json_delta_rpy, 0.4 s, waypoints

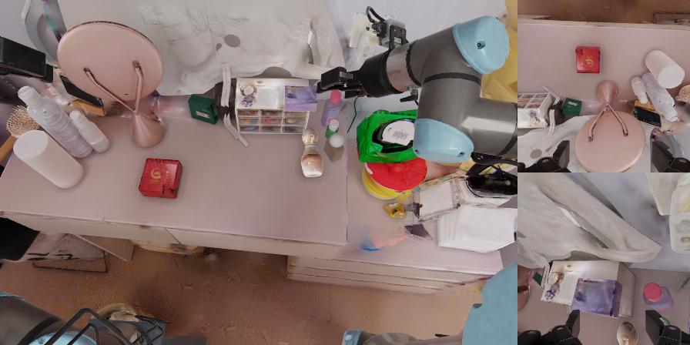R 553 -112 194, 37 50 -78, 21 -87 -46, 71. L 371 358 432, 47 -2 -88, 2 100 -1, 88. Camera 74 4 771, 43 5 -90, 6 -100 -3

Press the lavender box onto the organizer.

{"right": {"position": {"x": 10.3, "y": -4.4, "z": -20.0}, "rotation": {"roll": -0.5, "pitch": 0.4, "yaw": -0.4}, "grip": 0.35}}
